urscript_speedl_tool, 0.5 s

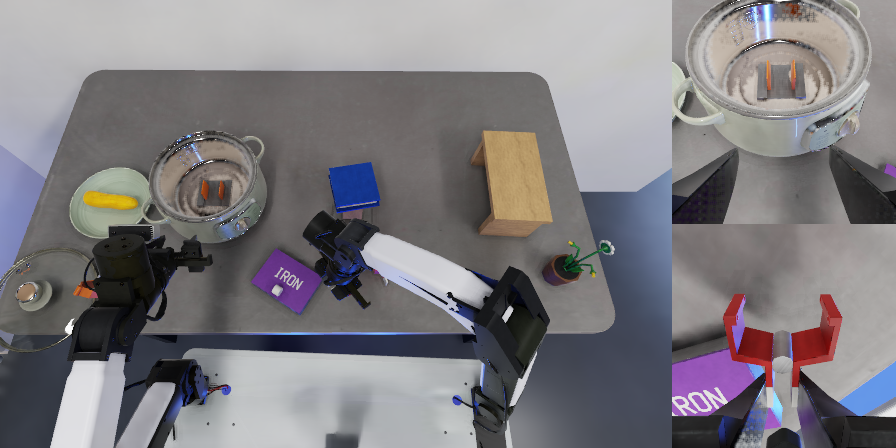R -8 797 213, -19 98 -7, 61 6 -79, 16. L -290 651 260, -1 64 76, 100 0 1, 56. Camera 855, 0 91 41, 100 0 0

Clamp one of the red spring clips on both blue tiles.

speedl(in_tool([0.022, -0.199, -0.058, 1.04, 0.29, -0.21]), a=5) # right
rq_move(255) # right
speedl(in_tool([0.000, 0.000, 0.000, 0.00, 0.00, 0.00]), a=5) # left
rq_move(89) # left
